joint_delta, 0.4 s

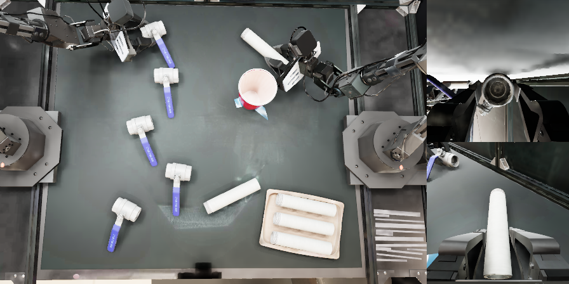R joints -44 15 64 -2 -49 -1, 261 -184 18, 57 65 -50, 75 -66 0, 32. L joints 58 20 46 47 -40 -19, 317 152 20, 35 -79 -50, 91 41 -1, 42. Camera -116 6 863, 15 -3 -99, 0 -100 4

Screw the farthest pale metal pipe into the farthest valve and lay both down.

R503390504497604508468 L498424503562548418458
